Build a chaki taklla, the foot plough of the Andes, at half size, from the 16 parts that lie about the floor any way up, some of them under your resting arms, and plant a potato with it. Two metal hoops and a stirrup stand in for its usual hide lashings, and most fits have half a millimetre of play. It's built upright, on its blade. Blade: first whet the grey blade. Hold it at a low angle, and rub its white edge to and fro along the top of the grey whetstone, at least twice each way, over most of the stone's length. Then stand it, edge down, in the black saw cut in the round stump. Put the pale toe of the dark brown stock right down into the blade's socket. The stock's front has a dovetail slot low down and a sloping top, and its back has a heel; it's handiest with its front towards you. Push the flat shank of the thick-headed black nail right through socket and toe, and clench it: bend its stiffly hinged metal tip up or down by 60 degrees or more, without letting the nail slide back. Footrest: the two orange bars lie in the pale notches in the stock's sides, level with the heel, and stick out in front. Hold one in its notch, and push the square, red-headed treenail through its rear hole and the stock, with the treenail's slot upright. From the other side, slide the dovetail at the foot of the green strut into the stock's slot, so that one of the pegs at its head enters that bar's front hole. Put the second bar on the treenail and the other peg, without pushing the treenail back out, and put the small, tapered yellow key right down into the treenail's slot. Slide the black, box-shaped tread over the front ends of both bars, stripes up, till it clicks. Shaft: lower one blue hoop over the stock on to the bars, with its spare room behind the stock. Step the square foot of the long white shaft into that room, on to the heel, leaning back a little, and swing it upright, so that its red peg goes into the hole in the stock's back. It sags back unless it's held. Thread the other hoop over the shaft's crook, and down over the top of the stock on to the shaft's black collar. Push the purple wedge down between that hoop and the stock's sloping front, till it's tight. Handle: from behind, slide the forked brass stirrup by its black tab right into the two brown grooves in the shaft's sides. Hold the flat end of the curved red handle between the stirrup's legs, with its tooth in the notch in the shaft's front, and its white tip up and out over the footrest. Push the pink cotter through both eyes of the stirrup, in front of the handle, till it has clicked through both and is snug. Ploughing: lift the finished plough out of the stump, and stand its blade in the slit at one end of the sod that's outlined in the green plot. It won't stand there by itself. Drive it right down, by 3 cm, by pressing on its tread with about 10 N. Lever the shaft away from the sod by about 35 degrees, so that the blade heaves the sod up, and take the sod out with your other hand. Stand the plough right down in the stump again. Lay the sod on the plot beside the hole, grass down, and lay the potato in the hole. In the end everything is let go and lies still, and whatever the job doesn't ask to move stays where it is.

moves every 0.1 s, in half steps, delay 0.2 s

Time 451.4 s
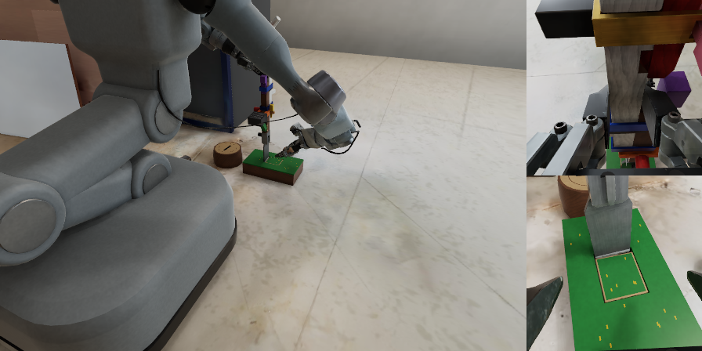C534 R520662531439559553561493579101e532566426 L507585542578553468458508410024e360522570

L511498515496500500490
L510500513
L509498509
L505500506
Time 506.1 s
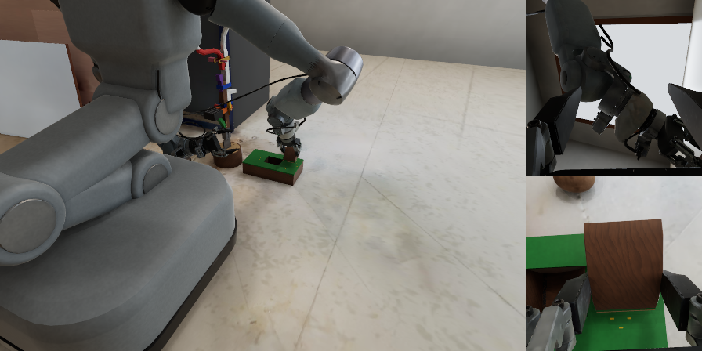C534 R532667530521587544591499458053e541553424 L477627498587467464531594488072e362579533

R503516501
R503512501
R503504501
hold
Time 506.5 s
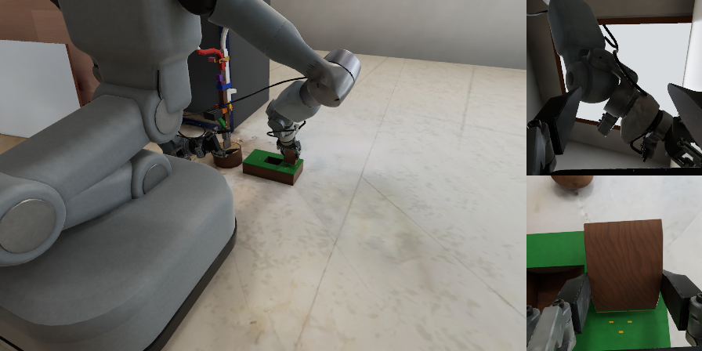C534 R532670530521587544591499458053e541554424 L477627498587467464531594488072e362579533

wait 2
R501506502501500497490
R501512502503500496490
R500514500
R500514496
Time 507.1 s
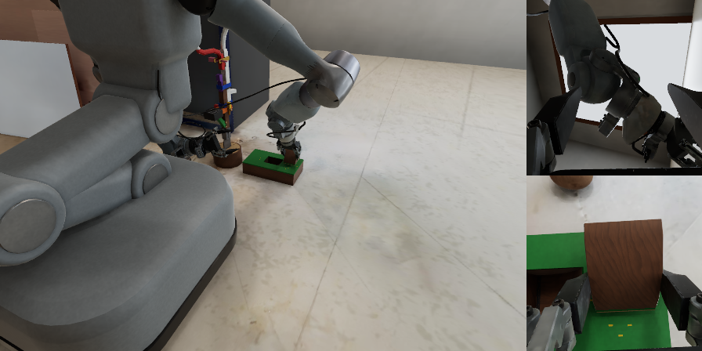C534 R532671531522586545591499458053e540555425 L477627498587467464531594488072e362579533

R499512498
R499512498
R498510496
R500500500
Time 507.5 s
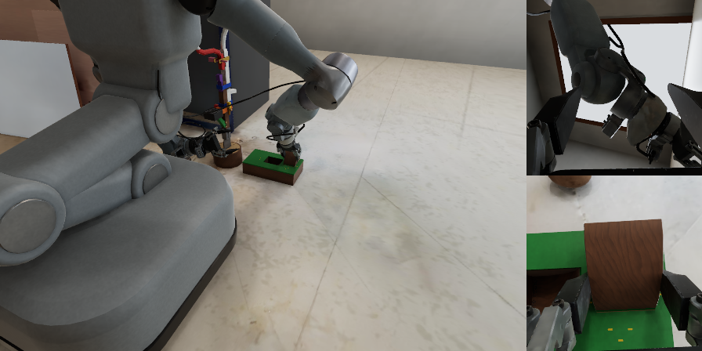C534 R532673531523586546591498458053e540556425 L477627498587467464531594488072e362579533

hold
hold
hold
hold
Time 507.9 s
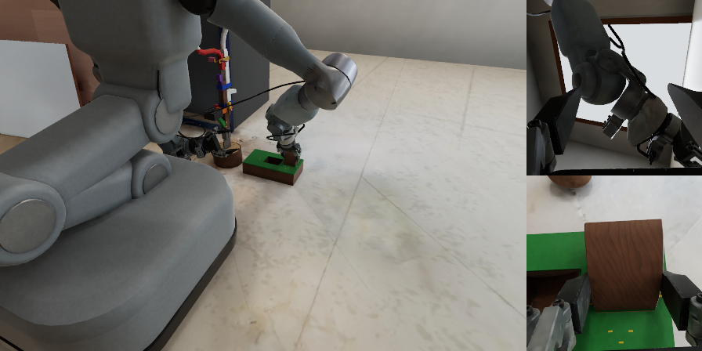C534 R532673531523586546591498458053e539556425 L477627498587467464531594488072e362579533

R502502499500500500518
R500502500500500500518
R500500500500500500515
R500500500502500499505
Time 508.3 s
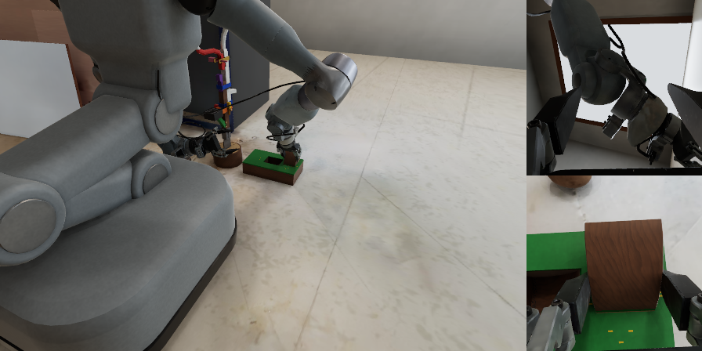C534 R532673531523586546591498458059e539556425 L477627498587467464531594488072e362579533

hold
hold
R498502496
R494482487
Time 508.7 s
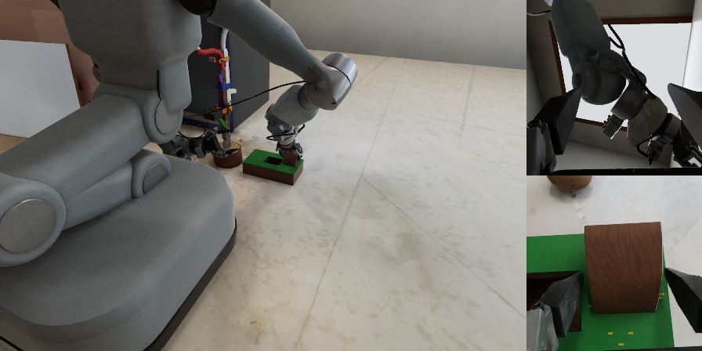C534 R532672532523586546591498458069e540556425 L477627498587467464531594488072e362579533

R489460476
R489428476500498500500
R487408482498496501500
R492430515496482500500
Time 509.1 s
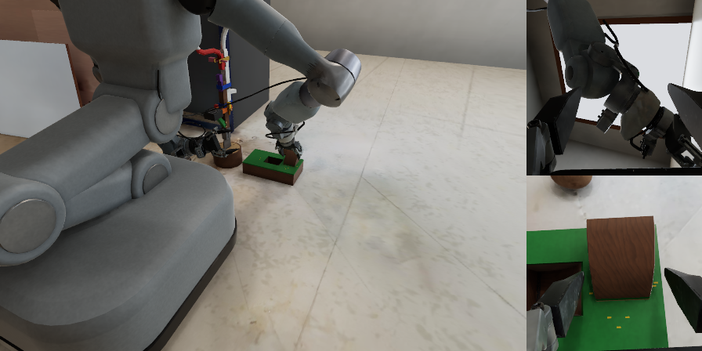C534 R531667528523586546591498458070e541553423 L477627498587467464531594488072e362579533

R495462542495468498500
R507478552495464498500
R515488546492466497500
R518490547492466497500
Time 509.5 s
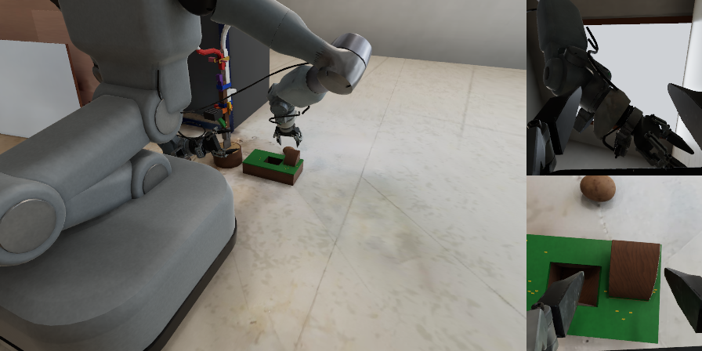C534 R529655533514588546597497477070e545545424 L477627498587467464531594488072e362579533

R512492549492466497500
R511498548490466498500
R511502548490466498500
R516508548492468497500e514482573
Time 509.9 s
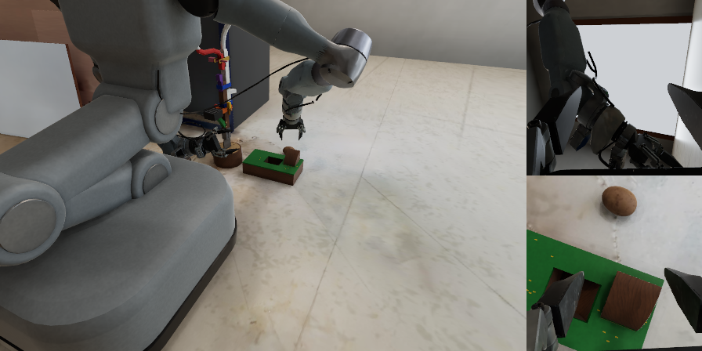C534 R531654542505590543600495500070e547544431 L477627498587467464531594488072e362579533

R513514547492468497500e513476580
R518520547491466495500
R517522550491466495500
R518530547489466496500
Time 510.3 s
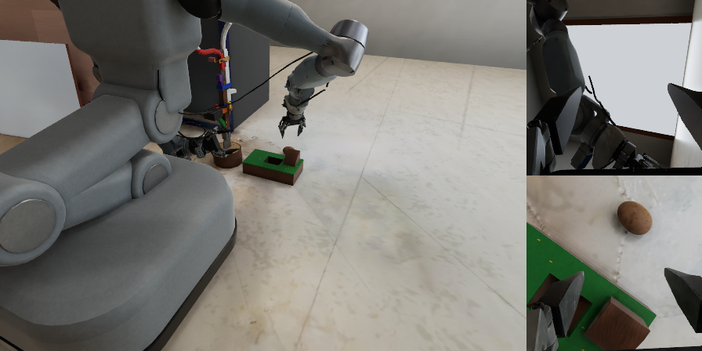C534 R531656551495593537596495526070e549542445 L477627498587467464531594488072e362579533

R518536547490466498500
R521538545492468497500
R522536538491474495500e476492589
R519526526494482496500e480492569
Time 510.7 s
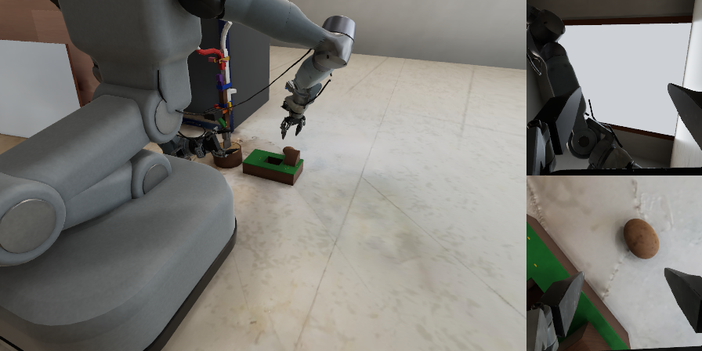C534 R532662562487595529586496552070e547542463 L477627498587467464531594488072e362579533

R519520522496484495500
R517520516496486495500
R509516518496488497500
R509512515497490499500
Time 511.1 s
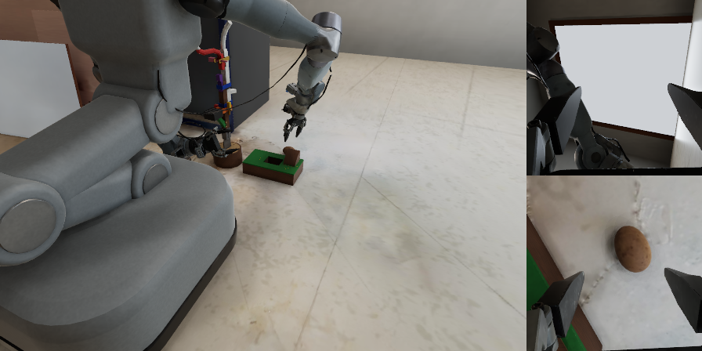C534 R534667567485596523577497564070e542542476 L477627498587467464531594488072e362579533

R511510510497492499500
R509510509497494499500
R507510510497492499500
R506510513497492499500
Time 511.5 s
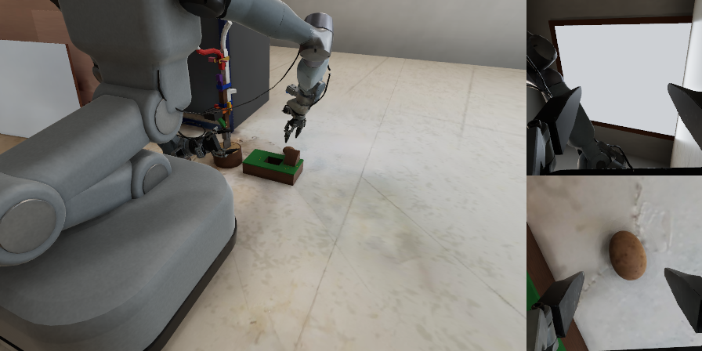C534 R534669570483597520572498570070e538543483 L477627498587467464531594488072e362579533

R510508511497494499500
R509504505
R507502501
hold
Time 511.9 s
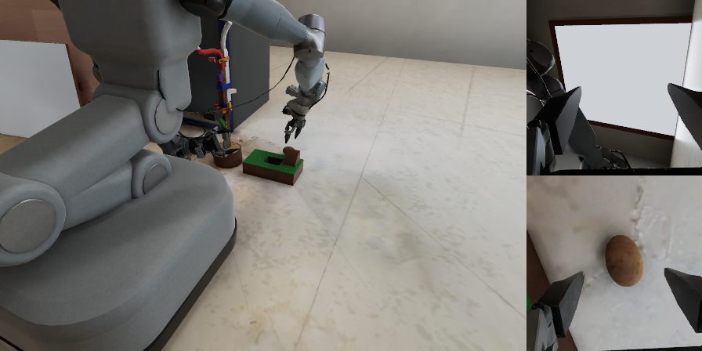C534 R534671572482597517568499573070e534545488 L477627498587467464531594488072e362579533

hold
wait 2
R496524502499502494500
R494548505498506490500
R487564502497504493500
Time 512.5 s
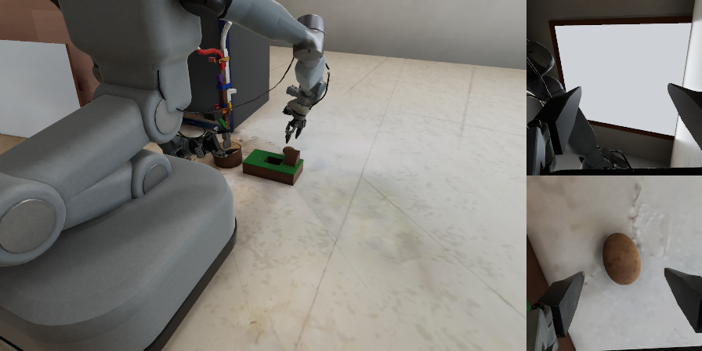C534 R535672573484597518568498573070e533546489 L477627498587467464531594488072e362579533

R494564501497504495500
R506546499
R506532499
R508514498499502498460
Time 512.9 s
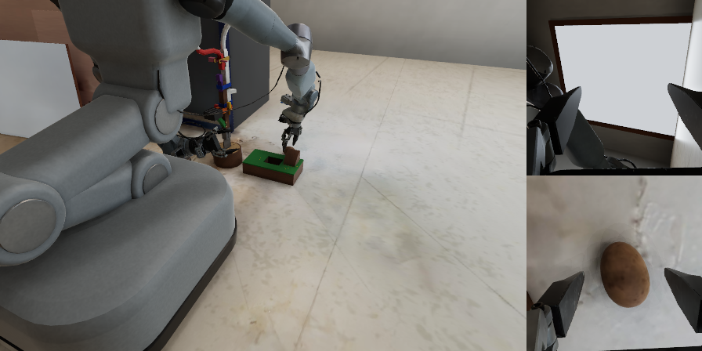C534 R532683574488598517570496572070e525552493 L477627498587467464531594488072e362579533

R505506496498502501460
R503502496500500500460
R502502499500500500460
R499502498500500500460
